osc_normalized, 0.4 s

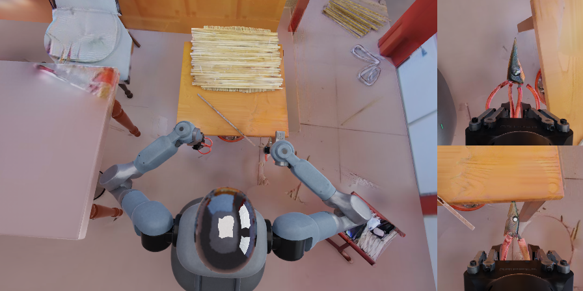R 406 -244 501, 28 -4 -96, -2 -100 4, 43. L 420 120 492, 12 -19 -97, 97 -20 16, 18. Camera 48 17 1706, 29 2 -96, 6 -100 0

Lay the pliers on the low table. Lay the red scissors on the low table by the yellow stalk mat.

[0.394, 0.023, 0.122, 0.025, 0.056, -0.180, 1.00, 0.371, 0.072, 0.142, 0.006, -0.001, 0.102, 1.00]
